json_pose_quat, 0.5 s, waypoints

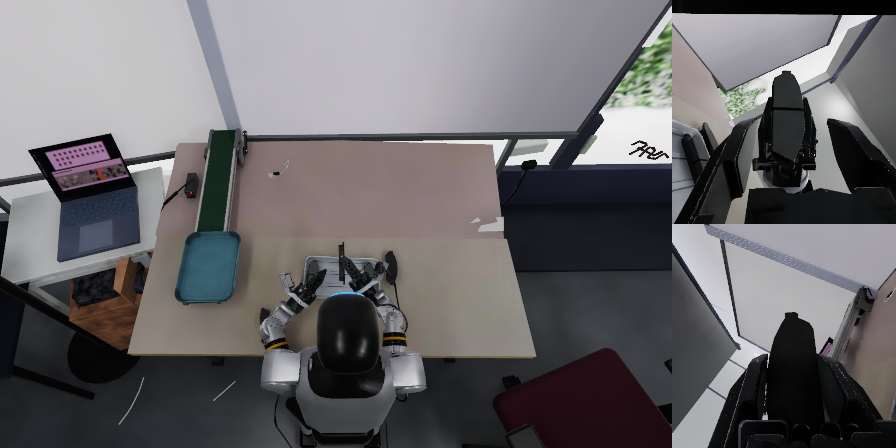R 330 0 161, 69 60 40, 50 1 -87, 37. L 294 58 143, 66 -65 37, -50 -2 87, 56. Camera -193 7 1189, 53 1 -85, 2 -100 -1
{"right": {"position": [0.330, 0.000, 0.161], "rotation": [0.695, -0.527, 0.144, -0.468], "gripper": 0.037}, "left": {"position": [0.294, 0.058, 0.143], "rotation": [0.690, 0.551, 0.118, 0.455], "gripper": 0.056}}

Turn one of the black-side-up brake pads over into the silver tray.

{"right": {"position": [0.330, 0.000, 0.163], "rotation": [0.696, -0.525, 0.145, -0.468], "gripper": 0.024}, "left": {"position": [0.294, 0.060, 0.143], "rotation": [0.689, 0.551, 0.119, 0.455], "gripper": 0.047}}
